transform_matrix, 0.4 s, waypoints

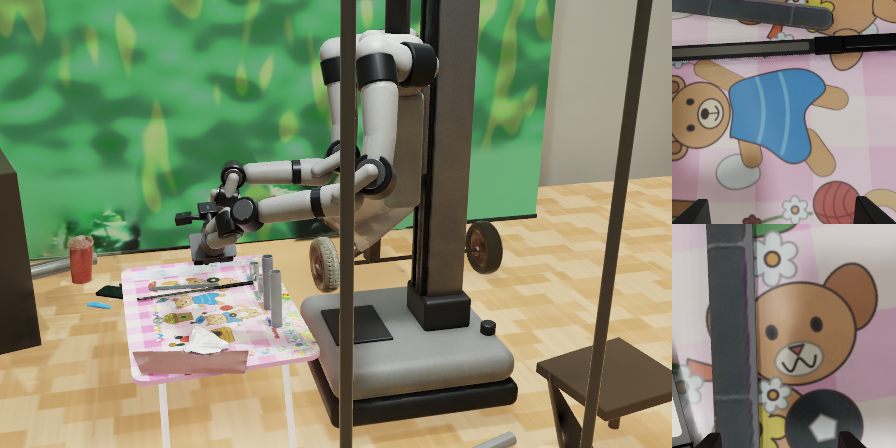R 498 -139 72, 33 -3 -94, -10 -99 -1, 32. L 499 45 144, 5 -71 -70, -100 -7 0, 45. Base. Camera 597 1775 857, -22 -91 -34, -97 23 0
right matrix: 0.938 -0.104 0.330 0.498 -0.100 -0.995 -0.029 -0.139 0.331 -0.006 -0.944 0.072; gripper: 0.032
left matrix: 0.052 -0.997 0.054 0.499 -0.696 -0.074 -0.714 0.045 0.716 0.000 -0.698 0.144; gripper: 0.045
base: 0.000 0.000 0.000

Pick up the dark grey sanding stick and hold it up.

right matrix: 0.938 -0.101 0.330 0.497 -0.096 -0.995 -0.031 -0.140 0.332 -0.002 -0.943 0.072; gripper: 0.033
left matrix: 0.047 -0.997 0.056 0.499 -0.693 -0.073 -0.717 0.045 0.719 -0.005 -0.695 0.144; gripper: 0.044
base: -0.008 0.009 0.010
